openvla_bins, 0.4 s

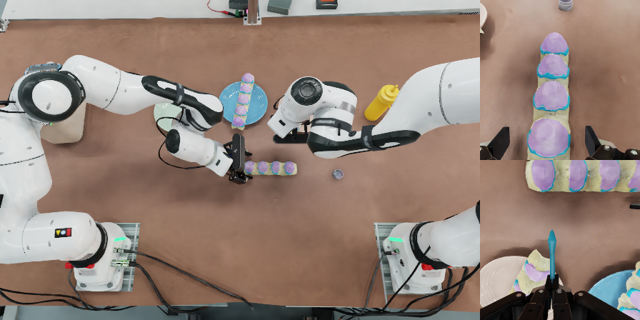R 165 -125 1008, 3 10 99, -100 0 3, 4. L 41 25 1072, 68 22 70, 1 95 -31, 88. Camera 1046, -2 -32 -95

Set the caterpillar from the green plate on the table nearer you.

128 128 128 128 128 128 0 128 125 118 128 128 128 254
